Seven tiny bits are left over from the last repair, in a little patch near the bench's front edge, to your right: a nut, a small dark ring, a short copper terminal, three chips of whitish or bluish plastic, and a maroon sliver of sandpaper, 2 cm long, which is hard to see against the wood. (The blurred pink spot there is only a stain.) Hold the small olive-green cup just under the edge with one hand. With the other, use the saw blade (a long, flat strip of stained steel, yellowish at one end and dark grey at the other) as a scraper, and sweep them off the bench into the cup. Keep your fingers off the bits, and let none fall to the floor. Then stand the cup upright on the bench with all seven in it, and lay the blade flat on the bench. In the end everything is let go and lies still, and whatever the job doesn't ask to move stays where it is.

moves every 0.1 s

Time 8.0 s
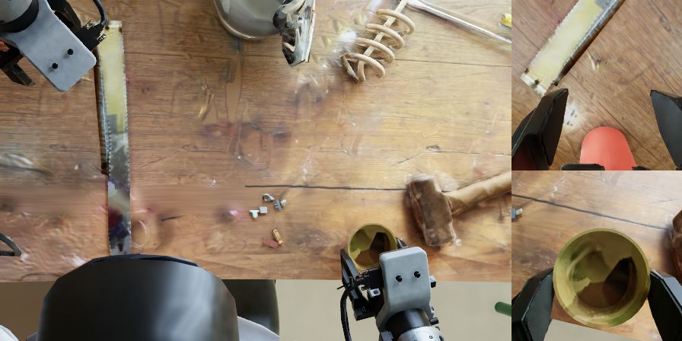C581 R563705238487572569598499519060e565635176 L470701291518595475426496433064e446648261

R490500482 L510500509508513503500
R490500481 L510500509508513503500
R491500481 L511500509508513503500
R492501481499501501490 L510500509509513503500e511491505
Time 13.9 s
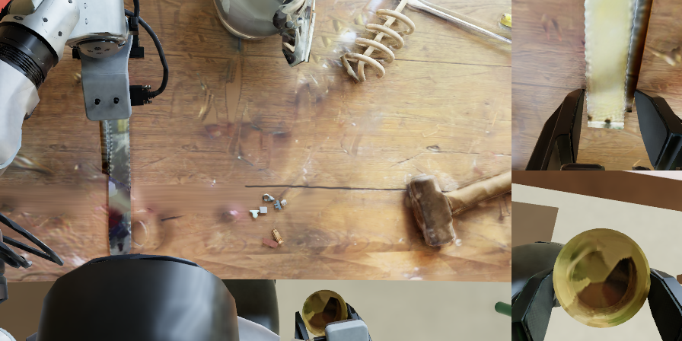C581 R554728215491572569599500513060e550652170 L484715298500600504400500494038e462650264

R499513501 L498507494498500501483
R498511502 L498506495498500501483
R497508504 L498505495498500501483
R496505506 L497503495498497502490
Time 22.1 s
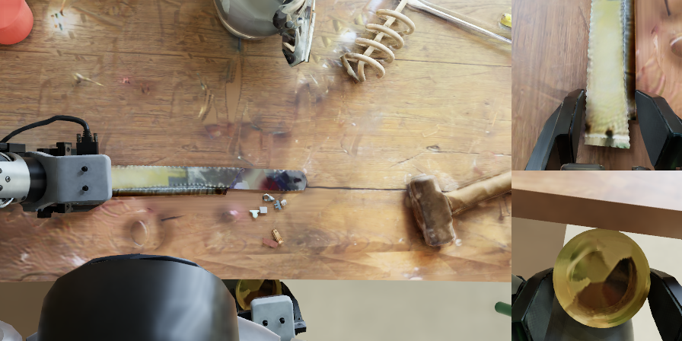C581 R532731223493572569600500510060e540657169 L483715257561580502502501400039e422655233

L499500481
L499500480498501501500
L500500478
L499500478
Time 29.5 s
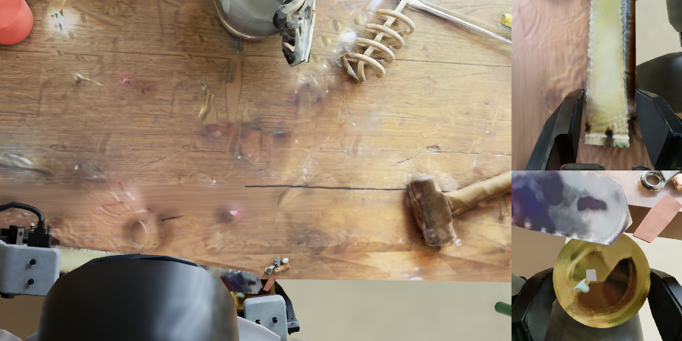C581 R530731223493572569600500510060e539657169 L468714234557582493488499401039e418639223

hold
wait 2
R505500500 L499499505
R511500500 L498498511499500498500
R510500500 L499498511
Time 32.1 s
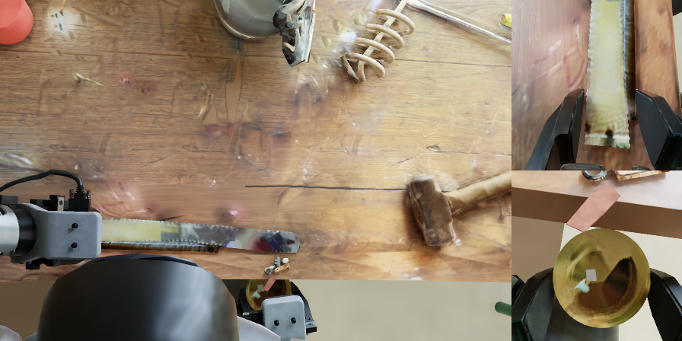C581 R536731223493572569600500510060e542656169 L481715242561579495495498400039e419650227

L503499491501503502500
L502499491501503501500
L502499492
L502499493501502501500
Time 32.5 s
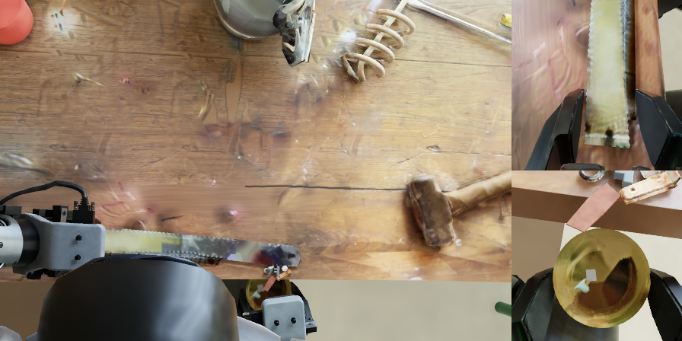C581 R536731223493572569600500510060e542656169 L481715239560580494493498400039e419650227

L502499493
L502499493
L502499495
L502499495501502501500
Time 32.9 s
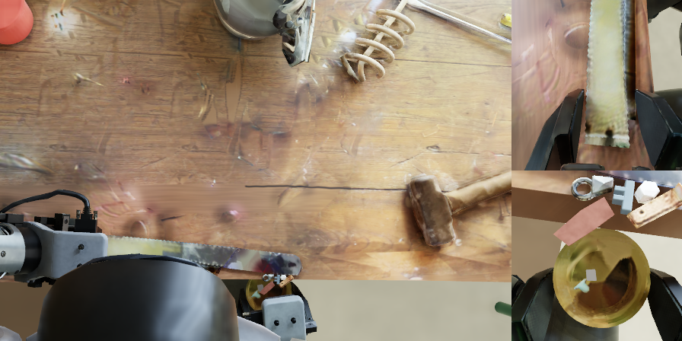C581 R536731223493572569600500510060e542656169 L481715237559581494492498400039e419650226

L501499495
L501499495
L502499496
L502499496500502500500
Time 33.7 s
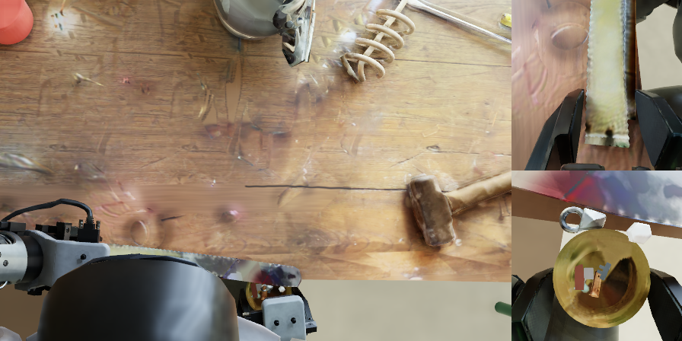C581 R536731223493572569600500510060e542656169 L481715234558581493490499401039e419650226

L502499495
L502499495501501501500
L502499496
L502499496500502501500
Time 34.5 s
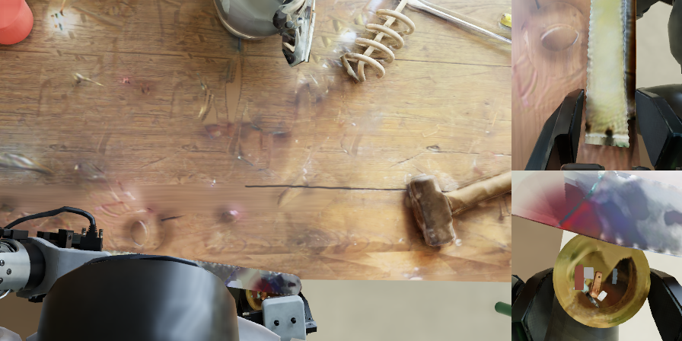C581 R536731223493572569600500510060e542656169 L481715233556583493489499401039e419651226

L502499499
hold
hold
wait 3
R506500500 L500499504
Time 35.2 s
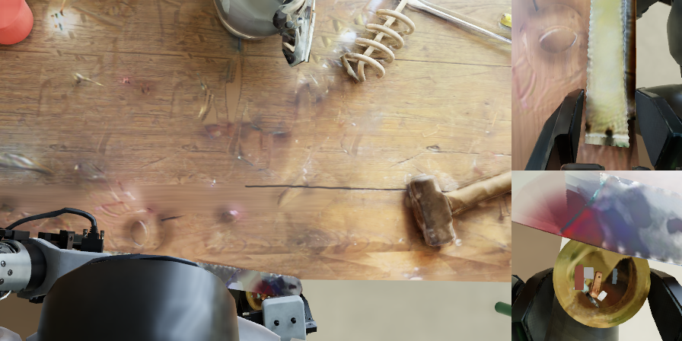C581 R536731223493572569599500510060e543656169 L481715232556583493488499401039e419651226

R512500500 L498499507
R517500500 L497499510
R517500500 L496499511
R518500500 L496500511
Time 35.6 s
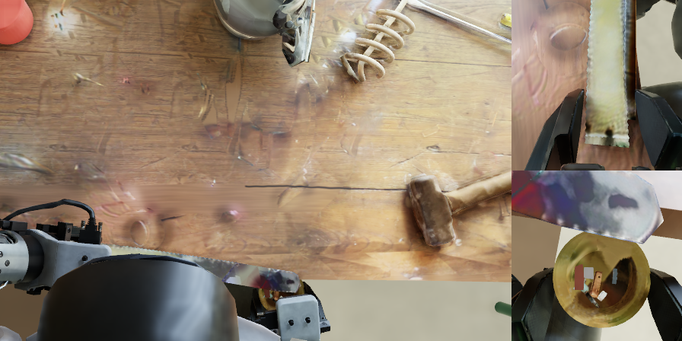C581 R541731223492572569599500511060e545656170 L481714235556582492487499401039e419650227

R518500500 L496500512
R518500499 L497500512
R518500499 L497500511
R517501496 L497500509
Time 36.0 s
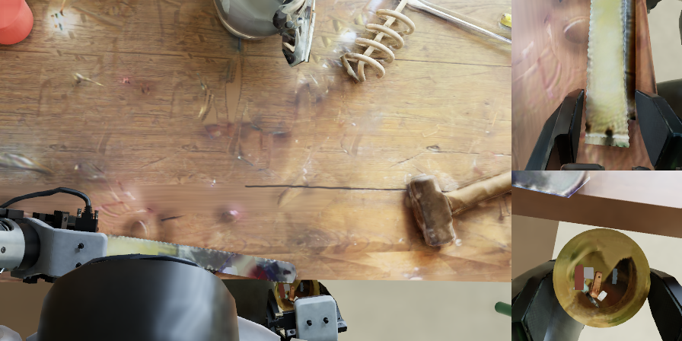C581 R546731222492572569599500511060e548656170 L480715238556583492487499401039e419650227

R516501493500499499490 L497500508
R514501489500498499490 L498499508
R513500488500497499490 L498499508
R513500487500497500490 L498500508
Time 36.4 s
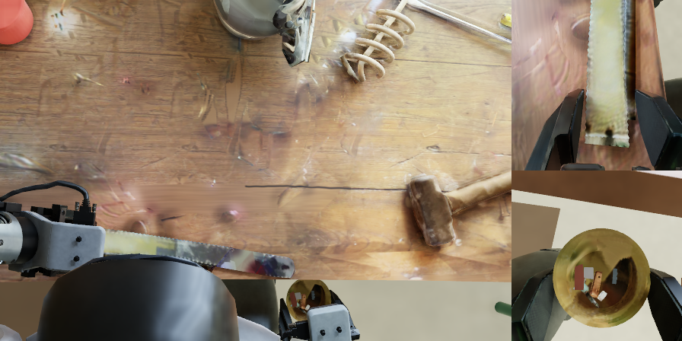C581 R549732219491572569599500513060e549655171 L479714239556582492487499401039e419650228

R513500487500497500490 L498500508
R512499488500497500490 L498500508
R511497490 L498499508
R509491494 L498500507
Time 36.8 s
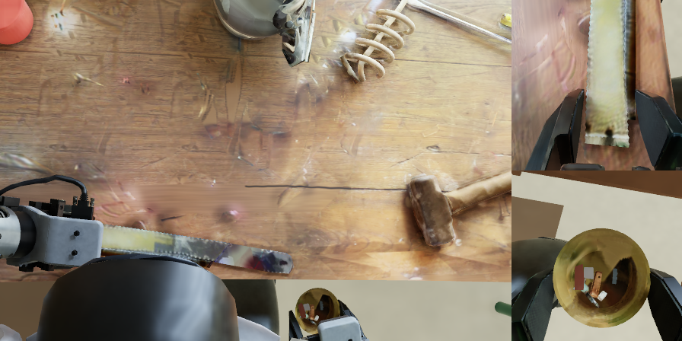C581 R553731215487572569598501518060e551654171 L479715241556582492487499401039e419649228

R507486496 L498500507
R505485497500500499490 L498500507
R504485499 L498500507
R504485500 L498500507
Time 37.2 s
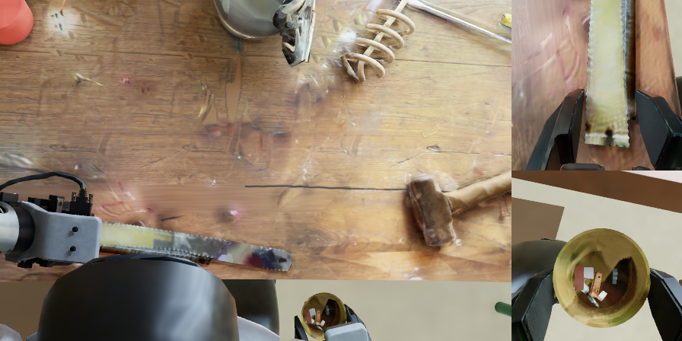C581 R553726215486571569598501519060e552650170 L478715242556582491487499401039e419649228

R504483500 L499500506
R503483500 L498500506
R504488500 L498500506
R504488501 L498500506
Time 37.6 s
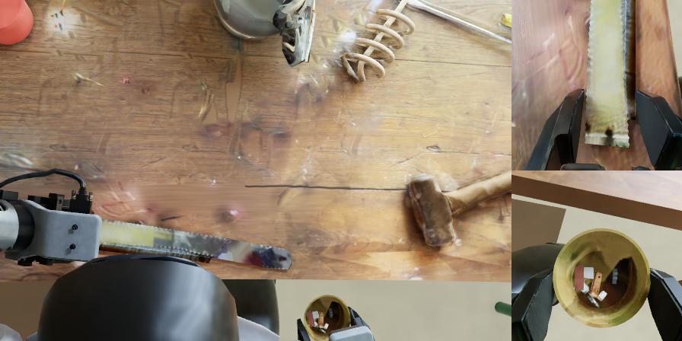C581 R553721215486571569598501519060e552645169 L478715242556582491487499401039e419650228

R504486500 L498500506
R504483499 L498500506
R504482500 L498500506
R504486501 L498500506
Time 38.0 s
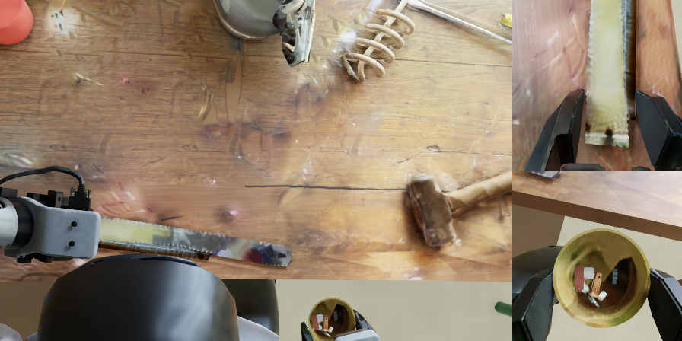C581 R553716214486571569598501519060e553640168 L478715243556582492487499401039e419650228

R504486501 L498500505
R504486500 L498500504
R504483500 L498500504
R503483501 L499500504
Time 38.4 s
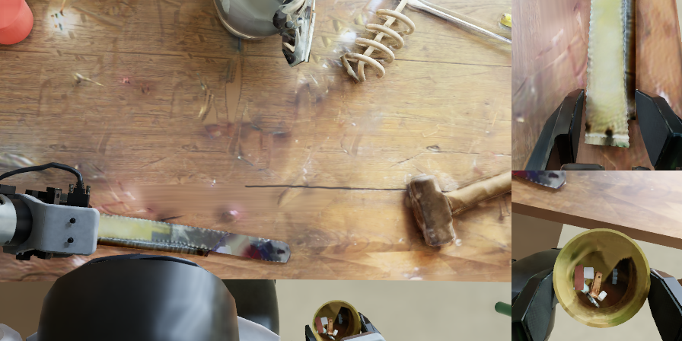C581 R553711214486572568598501519060e553635168 L478715244556582492488499401039e419650228

R503484503 L498500504
R504485504 L499500504
R504491509 L499500503
R504495512 L499500503
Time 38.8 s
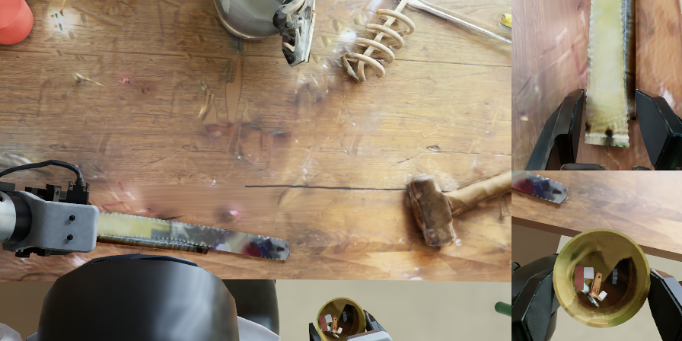C581 R554706216486571569598501519060e554631169 L478715245556582492488499401039e419650229

R504499514 L499500502
R505500515 L499500502
R505501516
R504501517
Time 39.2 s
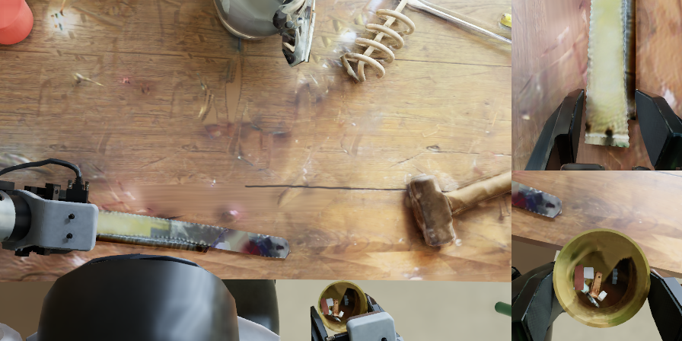C581 R554706222486571569598501519060e556631170 L478715245556582492488499401039e419650229

R504501517
R504501517
R504501517
R504500516
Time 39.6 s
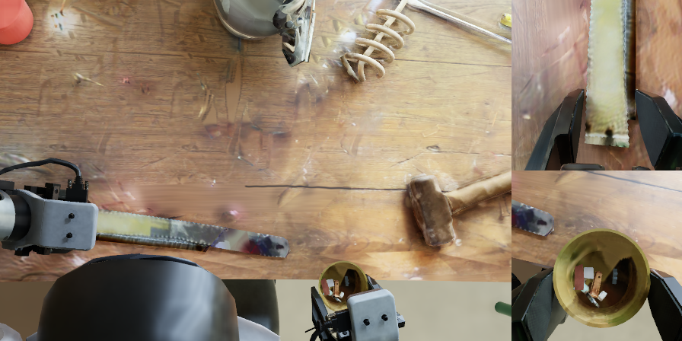C581 R554707227486572568598501519060e559633172 L478715245556582492488499401039e419650229

R504500511
R504500510
R503500512
R503500512
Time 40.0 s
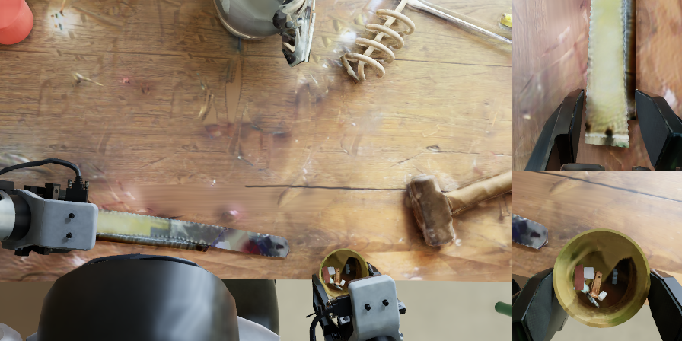C581 R555707231486572568598501519060e561635173 L478715245556582493488499401039e419650229

R503500511
R503501510
R503501511
R503500508
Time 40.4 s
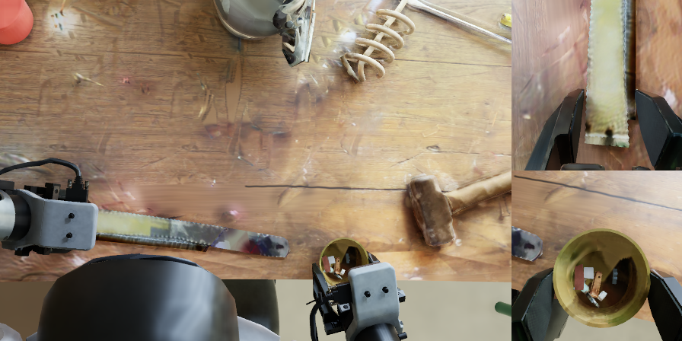C581 R555708234486572568598501519060e563637174 L478715245556582493488499401039e419650229

R502501507
R502501507
R502502508
R502502507
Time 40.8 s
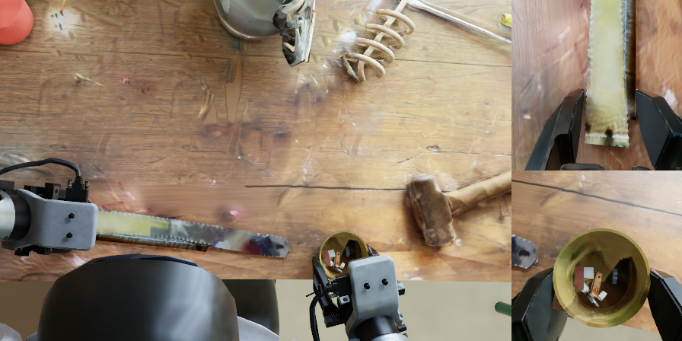C581 R555709236487572568598501518060e564638175 L477715245556582493488499401039e419650229

R502501505
R502502504
R502502504
R502502505
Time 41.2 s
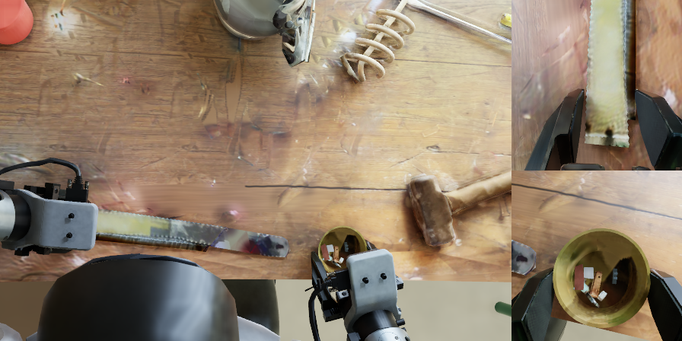C581 R555709237486572568598501519060e565640176 L477715245556582493488499401039e419650229

R502502505
R502502505
R502502504
R503503504
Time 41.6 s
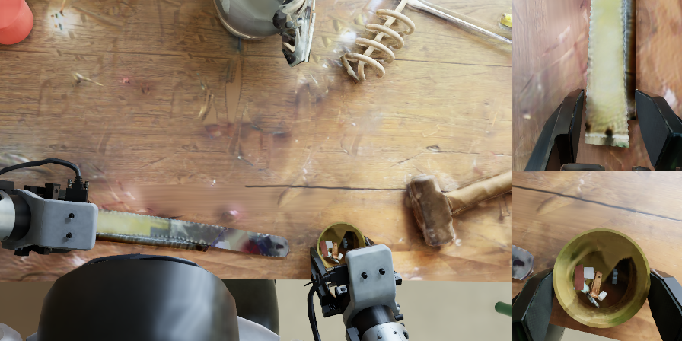C581 R555710238486572568598501519060e565641176 L477715245556582493488499401039e419650229

R503503504
R502503504
R502502503
R502502503
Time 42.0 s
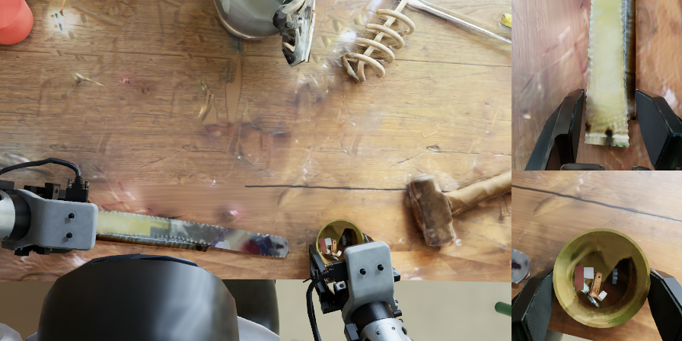C581 R555711239486572568598501519060e566643177 L477715245556582493488499401039e419650229

R503503503
R503502503
R503501502
R503501500
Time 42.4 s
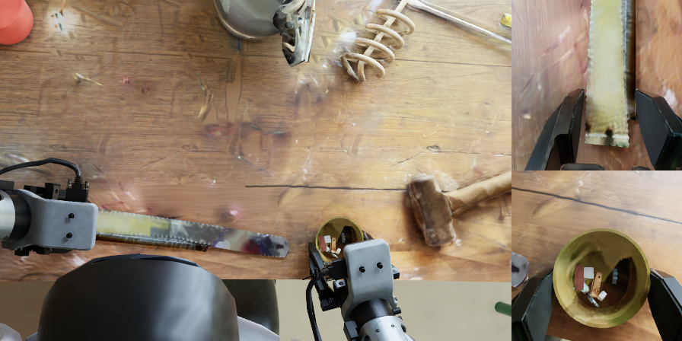C581 R555712240486571569598501519060e566643177 L477715245556582493488499401039e419650229

R503501500
R503501500
R503501500
R503501500
R503501500
R502500500
hold
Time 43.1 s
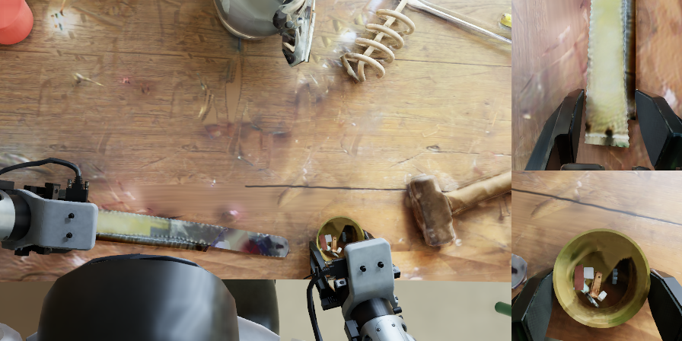C581 R555712240486571569598501519060e566644177 L477715245556582493488499401039e419650229

hold
hold
R500500500500500500523 L500500500500500500524
R500500500500500500523 L500500500500500500524
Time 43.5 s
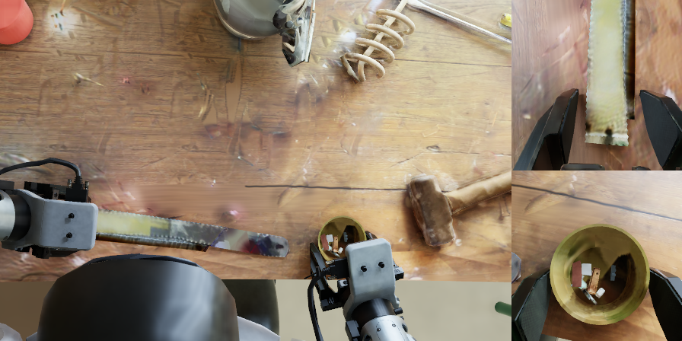C581 R556713239488573568598500518073e566643177 L477715245556582493488499401054e419649229

R498496501501499501516 L500498500500500500515
R497492502 L500496500
R497487502 L501491502500500499500
R497483502 L502487503500500497500
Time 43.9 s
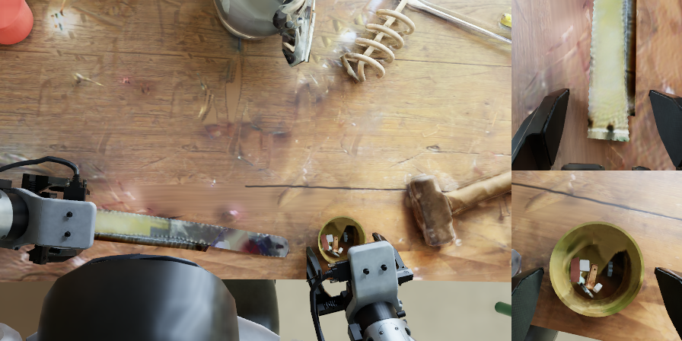C581 R557711239488573567598499518081e566641177 L477713246556583493489499401062e419648229

R497481502 L502485503500500497500
R498480503 L503485504499501495500
R497479504 L504485505499501494500
R497479504 L503485507499500493500
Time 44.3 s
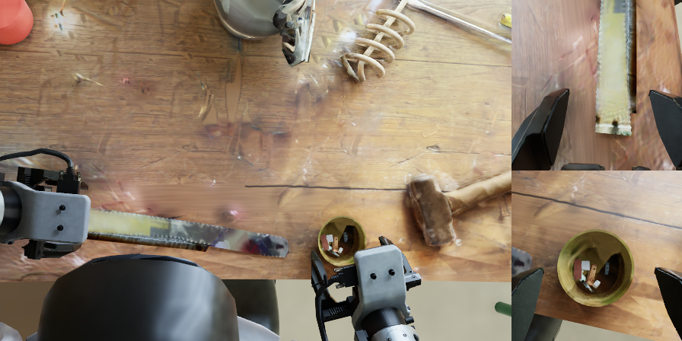C581 R557705238489573567598499518081e565635176 L477709248559580492488499401062e419645228

R497482503 L502488507500500494500
R497482503 L503488508500500494500
R497481503 L503488508500500494500
R497483503 L502489507499500495500
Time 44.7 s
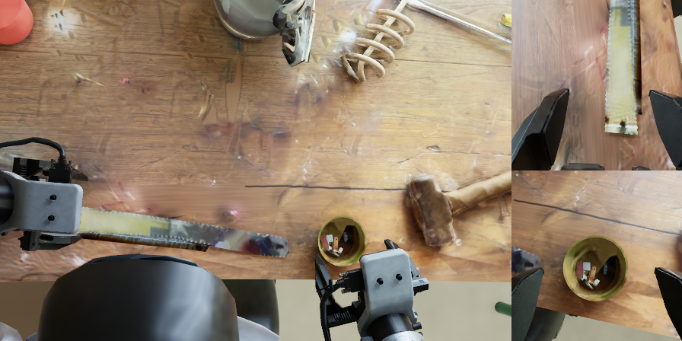C581 R557700237489573567598499518081e565630176 L477705250564576492489499401062e419643228

R497488504e503489505 L501493505500500496500
R497493505e504494505 L501496503
R497496504 L501498501
R499498502
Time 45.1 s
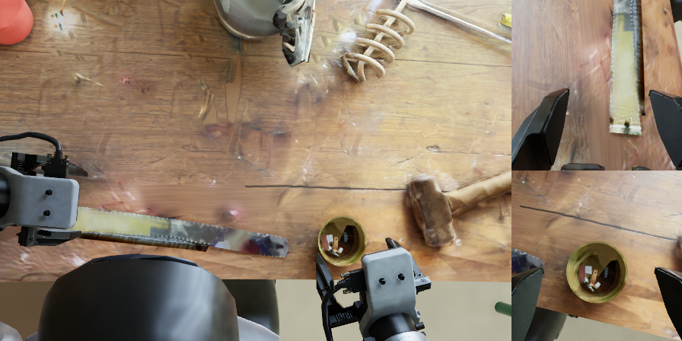C581 R556698238487573568598499519081e565628177 L477704251566575492489500401062e419643228

R498498502
R498498502
R499499501
hold
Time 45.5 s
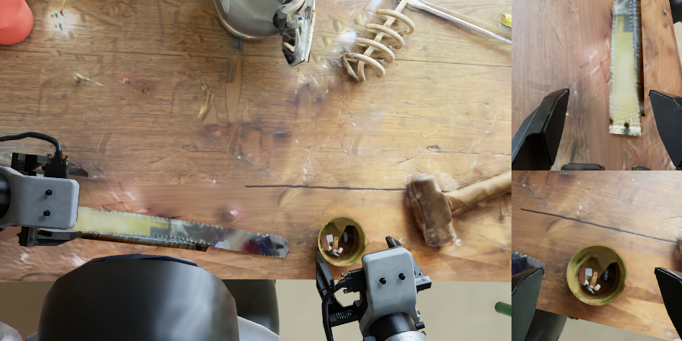C581 R556698238487572568598500518081e565628177 L478704251566575492489500401062e419643228

hold
hold
hold
hold
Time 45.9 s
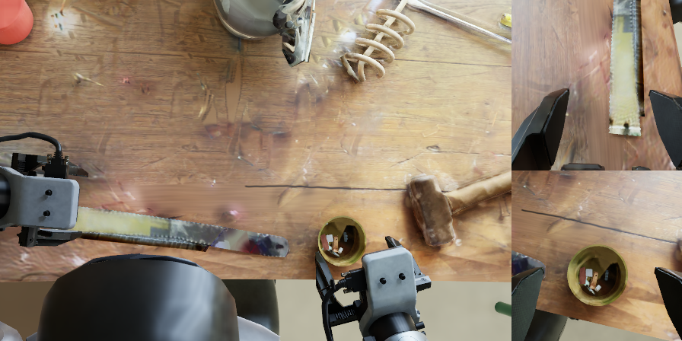C581 R556698238487572568598500518081e565628177 L478704251566575492489500401062e419643228

hold
hold
hold
hold
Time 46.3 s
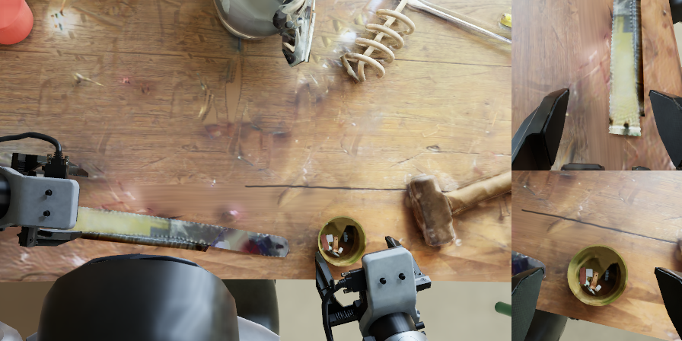C581 R556698238487572568598500519081e565628177 L478704251566575492489500401062e419643228

hold
hold
hold
hold
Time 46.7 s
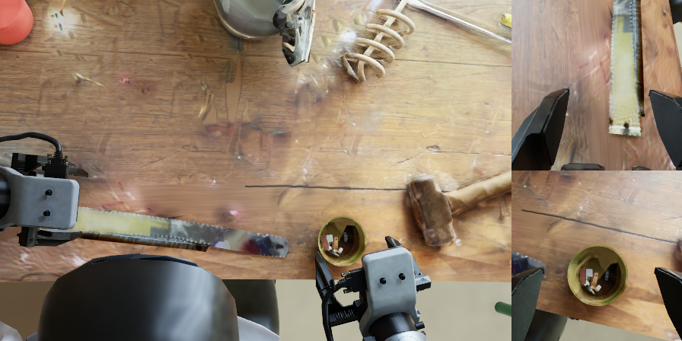C581 R556698238487572568598500519081e565628177 L478704251566575492489500401062e419643228

done
